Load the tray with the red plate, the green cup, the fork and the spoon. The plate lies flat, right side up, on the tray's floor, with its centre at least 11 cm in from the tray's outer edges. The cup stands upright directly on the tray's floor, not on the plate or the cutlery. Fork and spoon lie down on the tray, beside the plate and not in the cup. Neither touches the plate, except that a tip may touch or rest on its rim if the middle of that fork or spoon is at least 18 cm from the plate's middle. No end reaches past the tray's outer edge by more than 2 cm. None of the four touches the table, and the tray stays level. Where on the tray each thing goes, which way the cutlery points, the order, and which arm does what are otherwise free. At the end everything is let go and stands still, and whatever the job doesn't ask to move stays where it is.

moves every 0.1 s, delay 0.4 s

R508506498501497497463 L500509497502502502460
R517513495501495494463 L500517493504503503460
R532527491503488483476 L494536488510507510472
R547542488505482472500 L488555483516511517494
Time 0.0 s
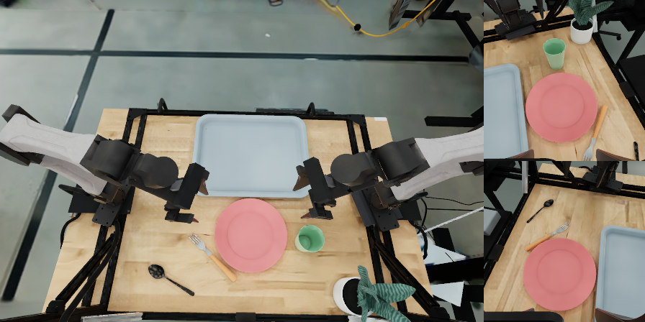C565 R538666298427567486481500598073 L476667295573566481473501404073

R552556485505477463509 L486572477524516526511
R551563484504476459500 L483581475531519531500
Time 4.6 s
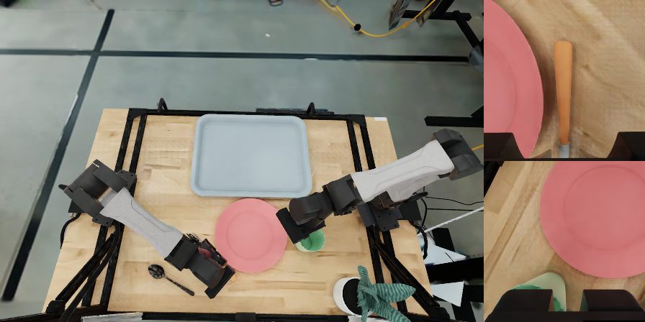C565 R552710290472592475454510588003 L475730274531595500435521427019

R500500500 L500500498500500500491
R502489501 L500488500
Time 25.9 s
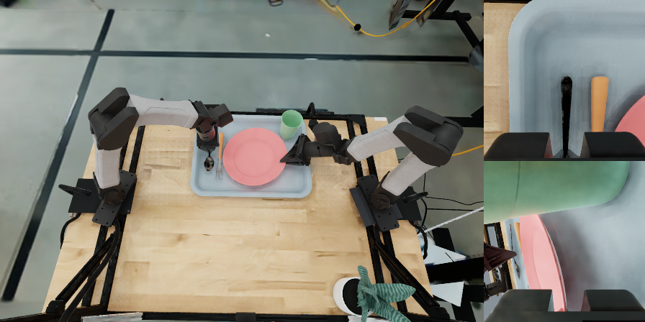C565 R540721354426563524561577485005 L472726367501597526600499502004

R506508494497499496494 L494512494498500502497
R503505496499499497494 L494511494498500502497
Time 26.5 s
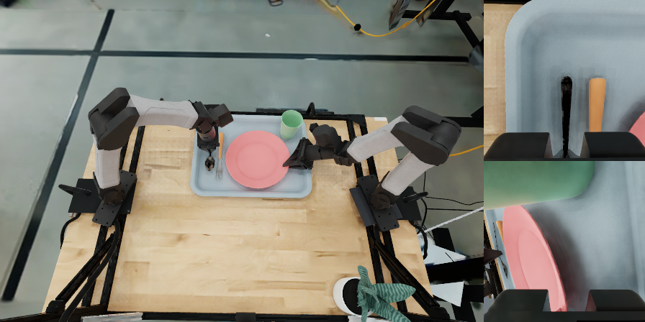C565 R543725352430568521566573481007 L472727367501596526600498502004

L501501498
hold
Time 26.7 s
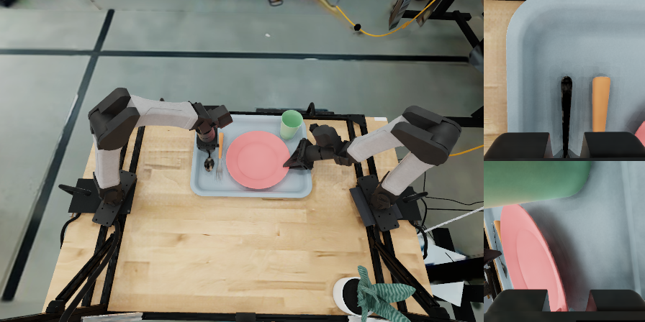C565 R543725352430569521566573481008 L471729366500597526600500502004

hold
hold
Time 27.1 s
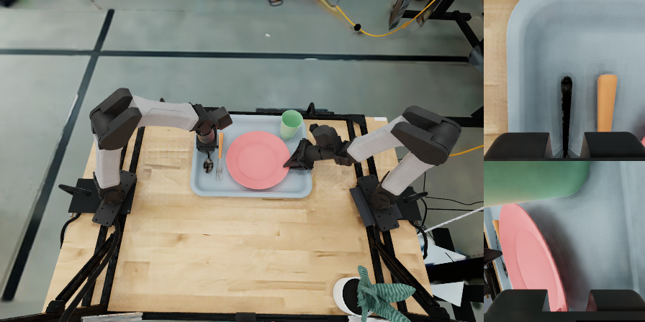C565 R543725352431569521566572481008 L471729366500597525600500502004

R495493505503500504520 L499500500499500501519
R495493504502500504518 L499500500499500501517
R488486509504501507500
R488486508504501507500 L499485500
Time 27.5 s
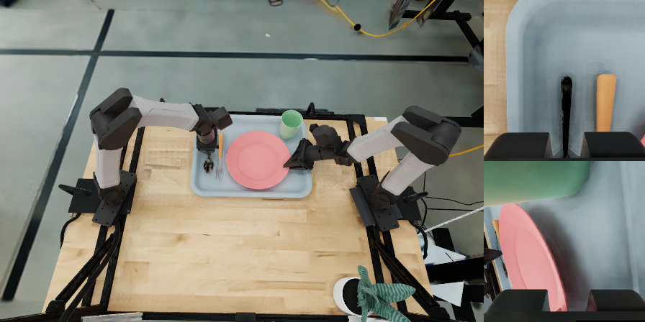C565 R544725352431569521567572481008 L471729365500597525600500502004

R488485509504501507500 L499472499
R496482505503501506500 L496459497
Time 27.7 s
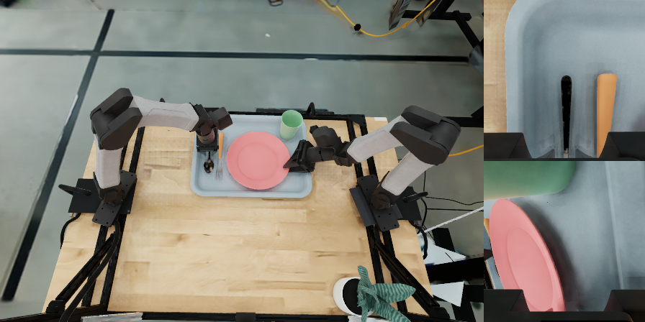C565 R545727350433572519569570481028 L471730365499597525600500502023

R504480501502500505500 L493449495
R520472491500500502500 L481445489
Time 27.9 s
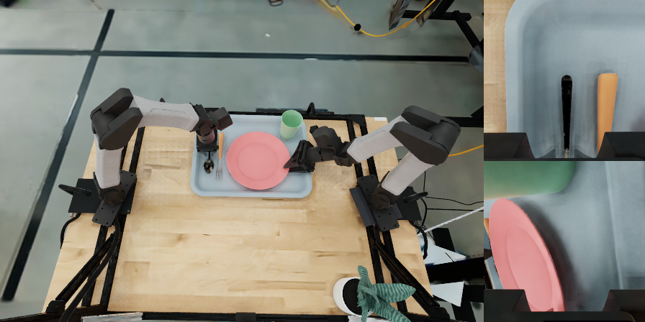C565 R545727350433572519569570481027 L470730365499597524600501502022

R531465486498499501500 L472446484
R529452489501500505500 L476461486
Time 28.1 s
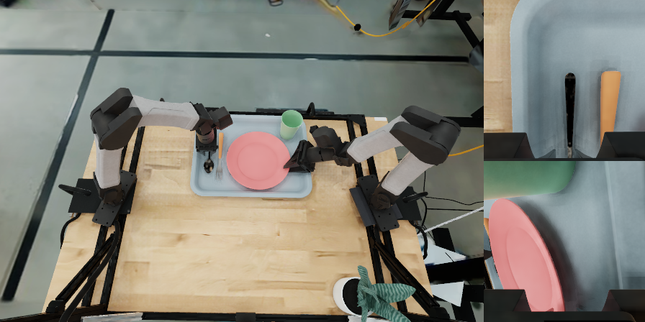C565 R545727350433572519569570481027 L469727365496597523600503502022

R525446493503500508500 L480479489
R514456497503500508500 L488493493
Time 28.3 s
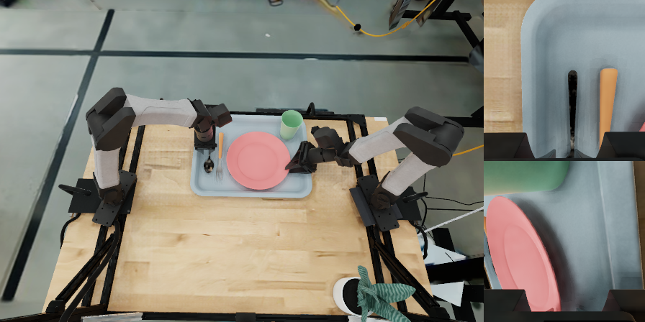C565 R550727348435574518571568480027 L468720363497597523600502502022

R505468499502499507500 L491497495
R500482499500499504500 L493495496
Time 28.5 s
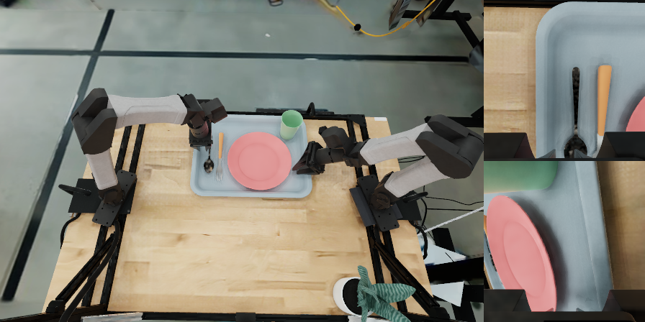C565 R557718346435573520570568480027 L464711361500597525600499502022

R496483502501499505500 L494494497
R493479506503500507500 L495493497
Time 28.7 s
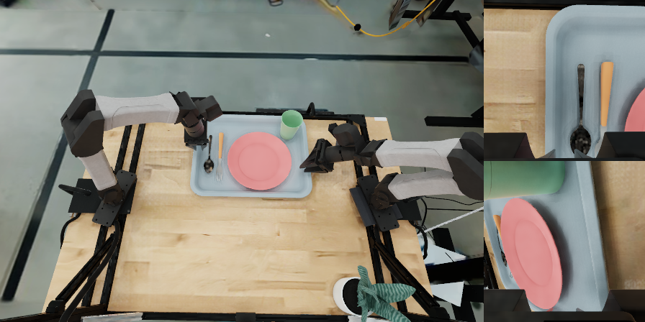C565 R560713346433571522568571481027 L463711361499597524600500502022

R490477509505500509500 L495493498
R489476510506500510500 L496493498
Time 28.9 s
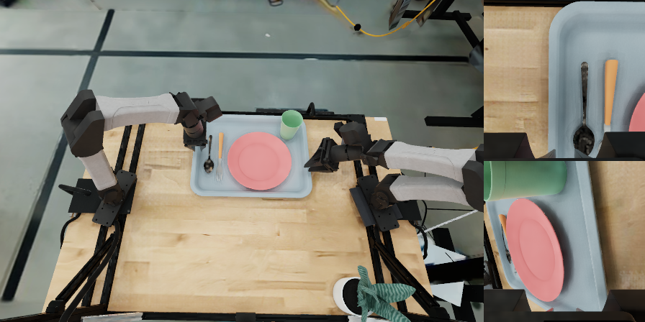C565 R562714344435574519571568480027 L462711360498597524600501502022

R488476511506500510500 L496493498
R487476512506500510500 L497493499
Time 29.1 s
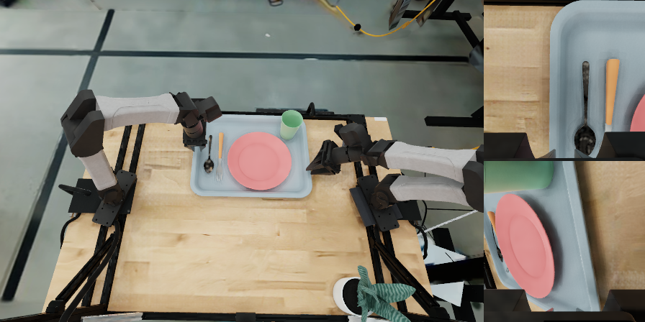C565 R564714342437576517572565478027 L462711360498597523600502502022

R486477512506501510500 L497493499
R486477512506501510500 L498493499
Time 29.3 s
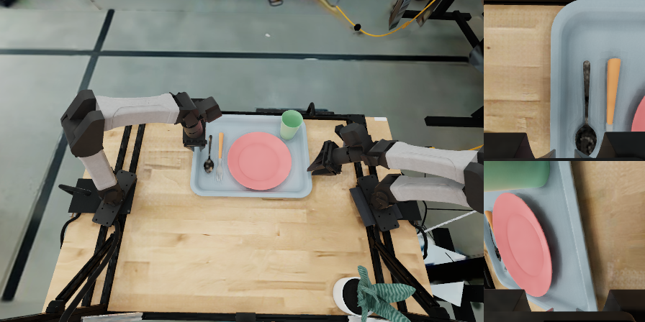C565 R564714342437576517573565478027 L462711360498597523600502502022

R485476513506501510500 L499495499
R486478512506501510500 L499498500
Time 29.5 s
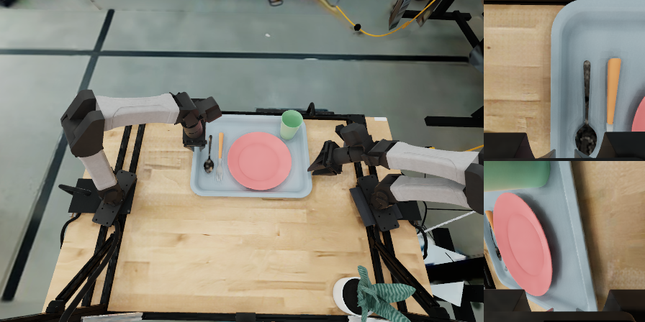C565 R564714342437576516573565478027 L462711360498597523600502502022

R487481512505501508500
R490485510505501506500
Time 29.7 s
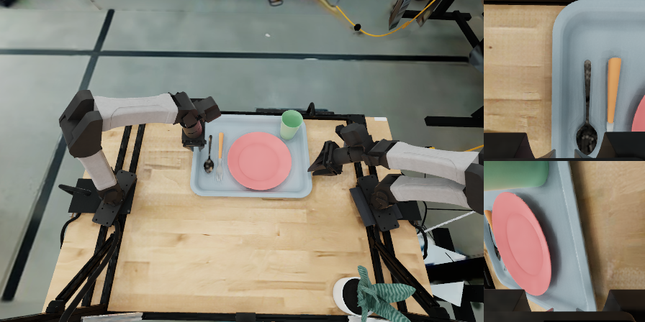C565 R564714342437576516572565478027 L461710360499597524600501502022

R493490507503501504500
R497495503
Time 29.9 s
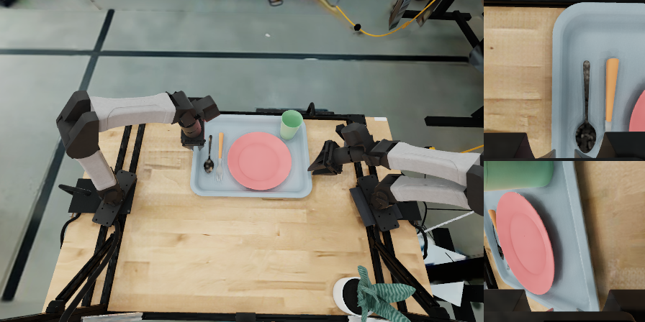C565 R564712342435574517571568479027 L461709359499597524600500502022

hold
hold
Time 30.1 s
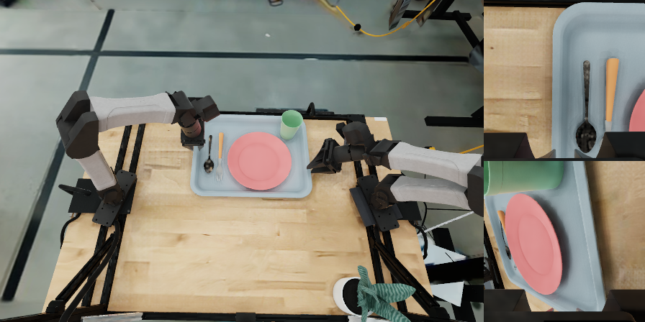C565 R562710344432571519568571481027 L461709359499597524600500502022

hold
hold
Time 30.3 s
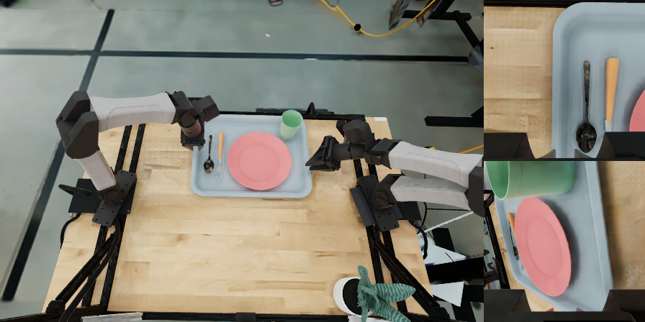C565 R561708345430569521566573481027 L461709359499597524600500502022

hold
R501502499
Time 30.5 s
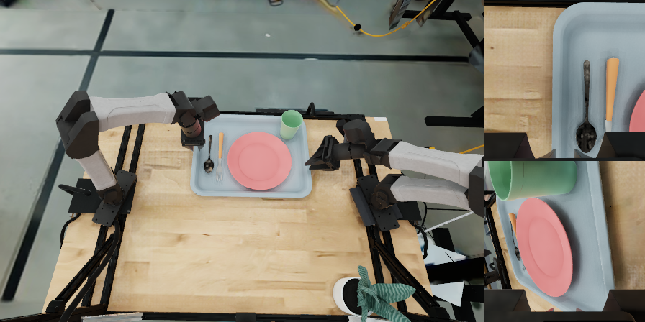C565 R561708345430569521566573481027 L461709359499597524600500502022

hold
hold
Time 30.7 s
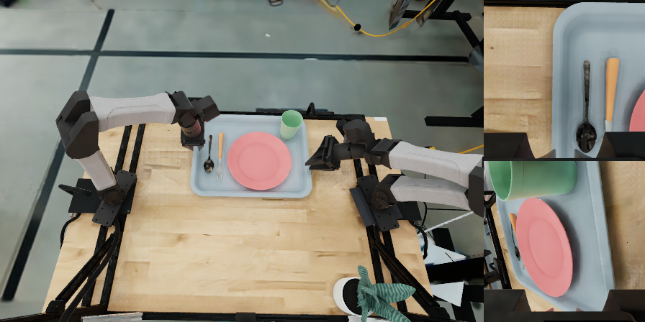C565 R561708345430569521566573481027 L461709359499597524600500502022

hold
hold
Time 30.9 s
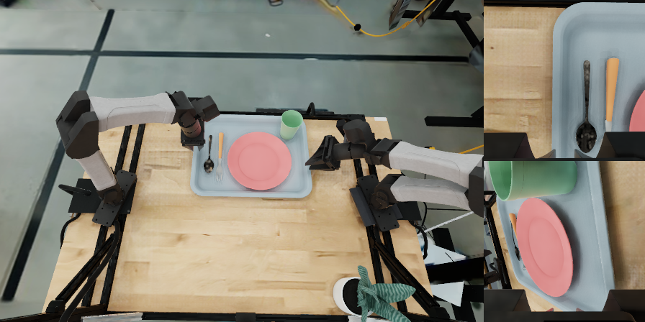C565 R561708345430569521566573481027 L461709359499597524600500502022

hold
hold
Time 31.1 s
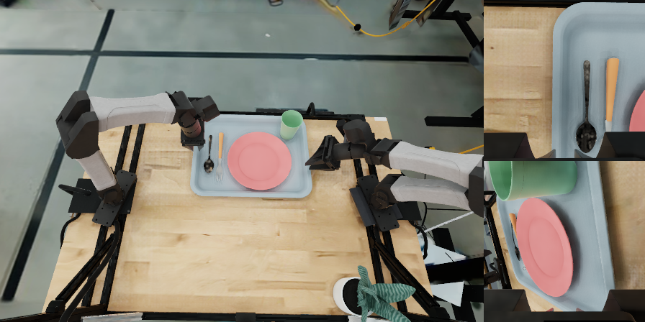C565 R561708345430569521566573481027 L461709359499597524600500502022

hold
hold
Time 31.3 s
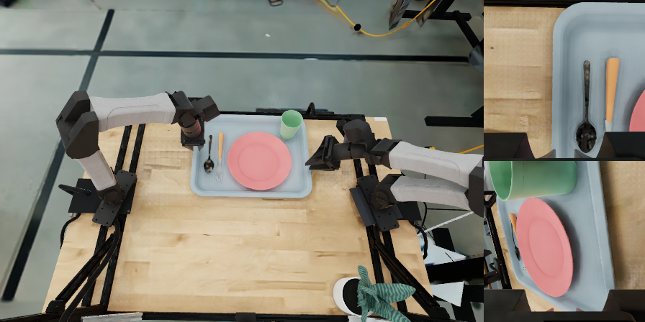C565 R561708345430569521566573481027 L461709359499597524600500502022

hold
hold
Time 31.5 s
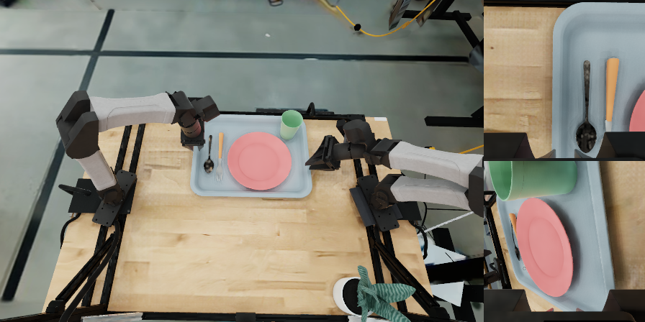C565 R561708345430569521566573481027 L461709359499597524600500502022

hold
hold
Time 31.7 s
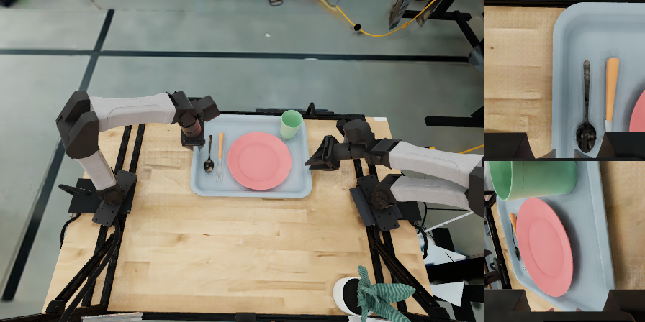C565 R561708345430569521566573481027 L461709359499597524600500502022

done
